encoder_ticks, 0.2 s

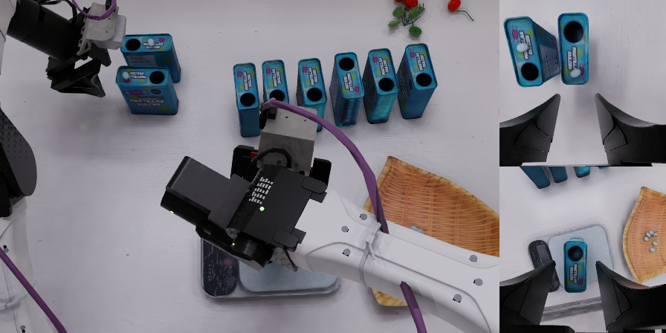R joints 63 110 96 -65 40 70, 248 11 151, 64 -15 -75, -19 -98 3, 61. L joints 7 144 139 -92 39 102, 471 291 98, 1 -63 -78, -100 3 -3, 55. Camera 1 13 855, 39 5 -92, 4 -100 -4
2765,3296,3141,1311,2501,2848,61,2130,3683,3634,1002,2491,3211,55

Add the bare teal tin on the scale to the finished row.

2766,3291,3083,1377,2500,2849,62,2129,3685,3642,999,2491,3210,54
